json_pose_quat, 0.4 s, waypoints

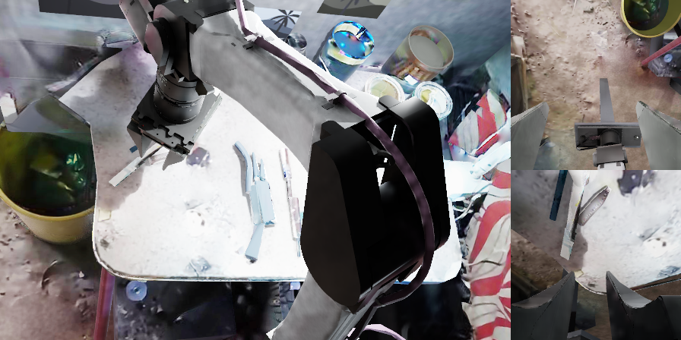R 291 -81 79, 7 -6 -100, -55 -84 1, 30. L 277 272 315, 46 1 -89, 0 -100 -1, 87. Camera -3 7 711, 37 -31 -88, -12 -95 28
{"right": {"position": [0.291, -0.081, 0.079], "rotation": [0.017, 0.958, -0.284, 0.040], "gripper": 0.030}, "left": {"position": [0.277, 0.272, 0.315], "rotation": [0.004, -0.971, 0.003, -0.238], "gripper": 0.087}}

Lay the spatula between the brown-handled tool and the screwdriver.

{"right": {"position": [0.302, -0.061, 0.068], "rotation": [0.024, 0.927, -0.373, 0.039], "gripper": 0.029}, "left": {"position": [0.277, 0.272, 0.316], "rotation": [0.004, -0.971, 0.003, -0.239]}}
